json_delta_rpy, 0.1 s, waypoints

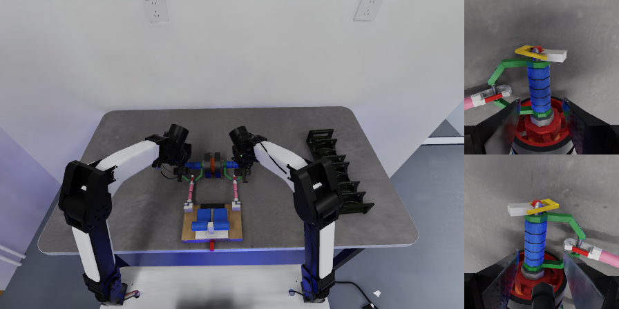R 430 -83 96, 43 16 -89, -89 -6 -44, 45. L 435 114 100, 43 -15 -89, 90 -4 44, 45. Camera -126 -53 815, 64 -1 -76, -1 -100 0

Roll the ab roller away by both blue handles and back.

{"right": {"position": {"x": 5.7, "y": 3.6, "z": -1.3}, "rotation": {"roll": 0.0, "pitch": 1.0, "yaw": -1.5}, "grip": 0.52}, "left": {"position": {"x": 1.8, "y": -0.6, "z": -3.7}, "rotation": {"roll": -0.4, "pitch": 0.7, "yaw": 1.6}, "grip": 0.52}}
